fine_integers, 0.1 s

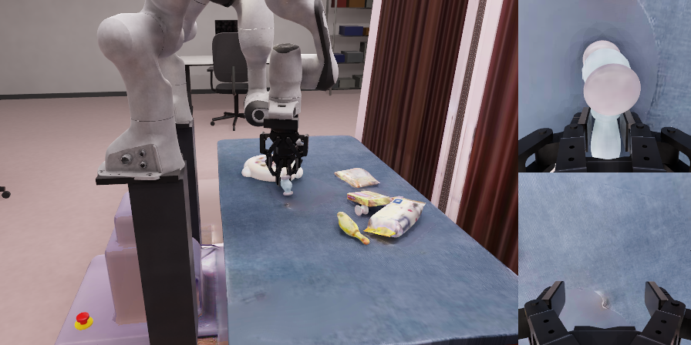R 351 -216 184, 0 1 -100, -96 30 0, 70. L 390 9 36, 0 2 -100, -99 -13 0, 25. Camera 167 -1289 603, 10 92 -38, 99 -11 0
35144,-21637,18400,-18613,25228,34,6981,39010,883,3622,-23534,20604,221,2513

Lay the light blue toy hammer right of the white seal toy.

35141,-21637,18400,-18624,25238,23,7000,38615,-45,3623,-24000,20294,63,3
